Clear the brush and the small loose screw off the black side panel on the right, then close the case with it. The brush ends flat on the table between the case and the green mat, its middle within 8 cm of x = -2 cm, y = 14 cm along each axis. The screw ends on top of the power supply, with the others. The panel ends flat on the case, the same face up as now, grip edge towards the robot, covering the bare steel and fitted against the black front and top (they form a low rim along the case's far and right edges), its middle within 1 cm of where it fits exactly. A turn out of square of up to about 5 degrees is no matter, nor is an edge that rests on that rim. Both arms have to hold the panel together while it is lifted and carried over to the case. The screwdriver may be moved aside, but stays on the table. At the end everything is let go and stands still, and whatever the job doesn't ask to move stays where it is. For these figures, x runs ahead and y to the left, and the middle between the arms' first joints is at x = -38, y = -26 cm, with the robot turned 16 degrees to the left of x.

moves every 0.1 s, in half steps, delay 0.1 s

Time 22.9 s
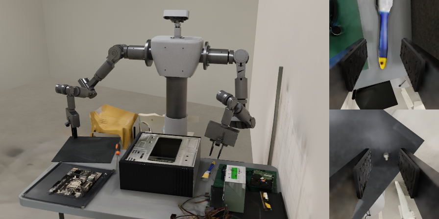C520 R353731751501600500451500587030e370675822 L570710650478598502409479534037e623681696

R500508500500500500470 L492396461499494490500e438440425
R502504500500500500470 L491404463500494492500
R500502500500500500489 L494434475499496494500
L496458484
L499482494
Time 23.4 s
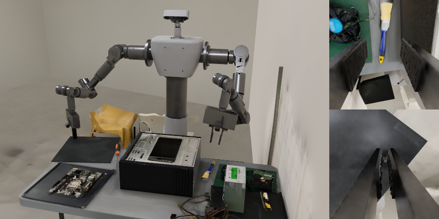C520 R353732751501600500451500587005e370675823 L568688641485599500406486530037e611668679

L500496498e508494492
Le511496495
hold
hold
hold
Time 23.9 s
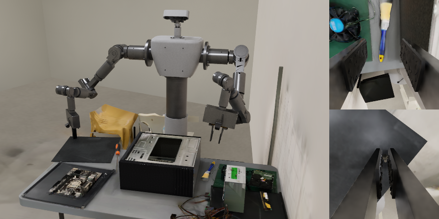C520 R353732751501600500451500587005e370675822 L568686641486599501406486530037e611666677

R506468492
R513438484
R521430462
R528430448
R524448457
R515468471
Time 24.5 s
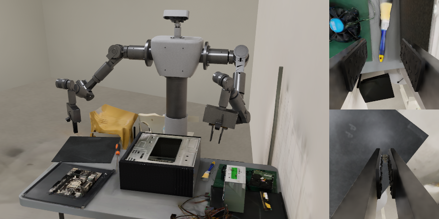C520 R357719745500600501451499587006e367675812 L568686641486599501406486530037e611666677

R507486488
R501496496
hold
hold
R513494486499498502496
R524488473499494502496
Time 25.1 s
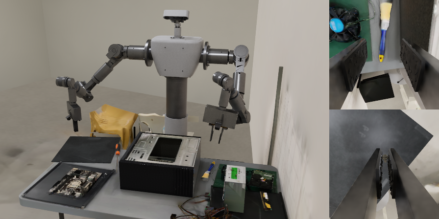C520 R360715741500600500450500587006e366676804 L568686641486599501406486530037e611666677

R547476443495486503496
R568468419493482506496
R579464406492480508496
R583460403492478508496
R583460403492478508496
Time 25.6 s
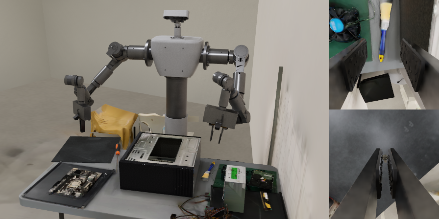C520 R376708723496600495438501578006e371678784 L568686641486599501406486530037e611666677

R582460401491478506496
R586458400491476506496e534480388
R586458400490476509496e535474392
R587460404492478508496
R587462410493480506496
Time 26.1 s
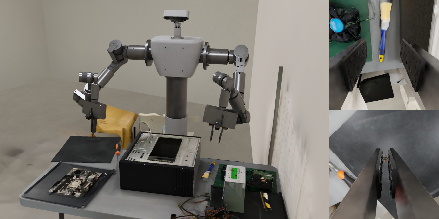C520 R398698697490599486423501563006e381675755 L568686641486599501406486530037e611666677

R598466422495478505496
R606472436497480503496
R615480457502482500496
R621484474504482499496
R627490489506484499496
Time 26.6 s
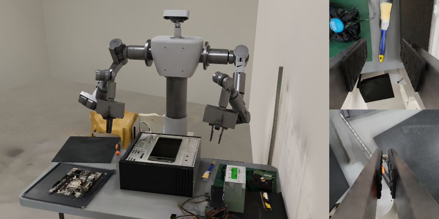C520 R426691681491598483412500548006e399669734 L568686641486599501406486530037e611666677

R635494497510484498496
R638494498509484496496
R638494500509486496496
R636496501509486496496
R636494501509484496496
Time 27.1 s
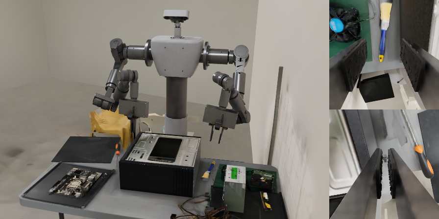C520 R461690680495599491407499536006e424664724 L568686641486599501406486530037e611666677

R636494501510484498496
R636494501510484498496
R626500501509486496496
R622504502507488496496
R571522503504492499496
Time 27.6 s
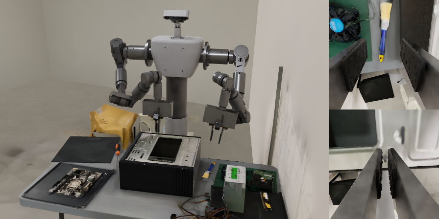C520 R496690680500600500403500523006e448657720 L568686641486599501406486530037e611666677

R525538500
R504530501
R500516502
R500508500502500500515
R500504500502500500515
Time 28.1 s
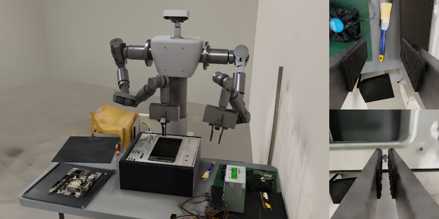C520 R502695680500600501402500521008e453657722 L568686641486599501406486530037e611666677

R500502500500500500508
hold
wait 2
R488470501
R476440504498498500500
R428460510496490499537 L479500514500498498500
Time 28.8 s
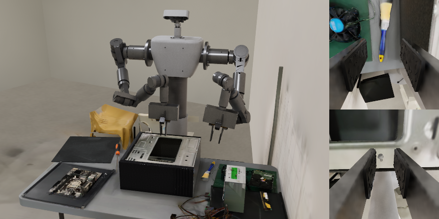C520 R500692681499600501402499521020e451657721 L568686641486599501406486530037e610666677

R385490517496486499537 L459500525
R365504520496488501518 L422500544501498496490e450498504
R365502520494486501500 L396500561500496494490e430494507
R365506520494486501500 L387498568500496494500
R371508520496488501500 L390498565500496494500
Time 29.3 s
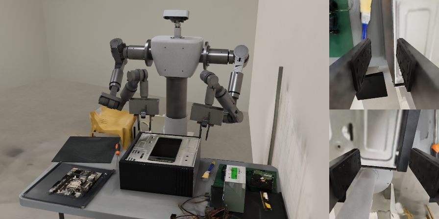C520 R470689685499600495400500508057e429663723 L550686651490599501404490526028e598666679

R381528528496488501500 L387498568500498494500e419482512
R395546535496488501500 L389498567500496494500e430474507
R412574545498490499500 L389498565499498494500
R424594550498492500500 L385496566499498494500
R431598553498494500500 L387498568500496494500
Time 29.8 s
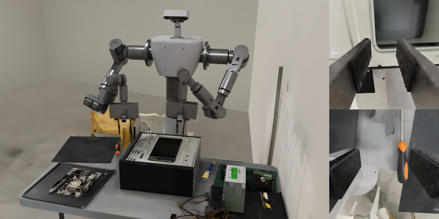C520 R443701694500600492400500496057e403673738 L521686669497600501403497522028e576661684

R435596552498494500500 L389500567500496494500e432450507
R452570537 L430520542e476468487
R469542524500498500500 L473540515
R486520510 L495530503
R497506503 L498506500
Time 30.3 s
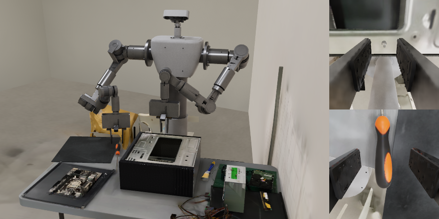C520 R430719703501600490400500492057e389682760 L502691680500600501402499520028e564655687

hold
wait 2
R504514501 L501506498
R511530503 L500512494
R509542502 L501516496
R501546498 L501516498
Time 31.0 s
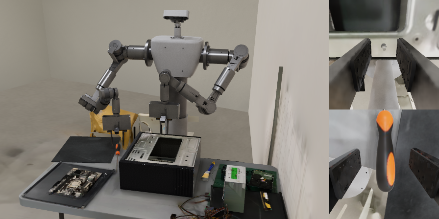C520 R432723703501599490400500492057e389683762 L502693680500600501402499520028e565656687

R500538498 L500516500e512500491
R500530498 L500514500e510500491
R500520498500498500460 L502508500500500500472
R500514500500500500460 L500504500500500500472
R500506500500500500463 L500502500500500500491
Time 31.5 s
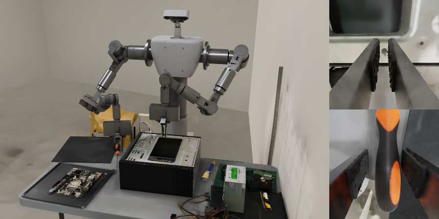C520 R432731703502599490400501491037e389685766 L502696679500600501402500520008e567656686

R500500500500500500472 L500500500500500500495
R500500500500500500472 L500500500500500500495
R500498500500500500472 L500500500500500500495
hold
R500482500 L514472497
R500464500 L526446496
R500456498 L533450492
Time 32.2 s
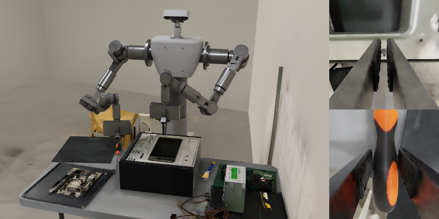C520 R431730703501600491400500491029e389685766 L502694680499600501402499521005e567656686

R500456498 L537462491
R500474498 L523482494
R502492500 L506496499e509492487
Le505492488
hold
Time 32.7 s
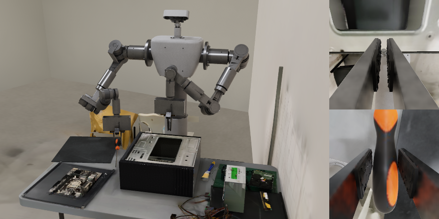C520 R431723703501600490400500491029e389683762 L509686678500600501402499520005e569654682

hold
hold
R506500484501502496490 L517500496
R513502470501506489490 L537500491
R530502439500512475490 L573500480
R542502413499518465490 L604498470e586518466
